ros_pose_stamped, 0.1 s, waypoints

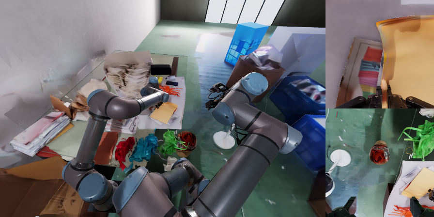R 374 -339 421, 48 1 -88, -1 100 0, 88. L 726 29 49, -4 -9 -99, -48 -87 10, 10. Camera -129 -55 923, 69 3 -72, 5 -100 1
right_pose: {position: {x: 0.3740, y: -0.3388, z: 0.4214}, orientation: {x: -0.006, y: 0.969, z: 0.002, w: 0.249}}
right_gripper: {position: 0.0875}
left_pose: {position: {x: 0.7259, y: 0.0292, z: 0.0491}, orientation: {x: 0.967, y: -0.249, z: -0.009, w: 0.050}}
left_gripper: {position: 0.0096}

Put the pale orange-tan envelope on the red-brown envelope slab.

left_pose: {position: {x: 0.7252, y: 0.0302, z: 0.0658}, orientation: {x: 0.966, y: -0.252, z: -0.015, w: 0.048}}
left_gripper: {position: 0.0004}
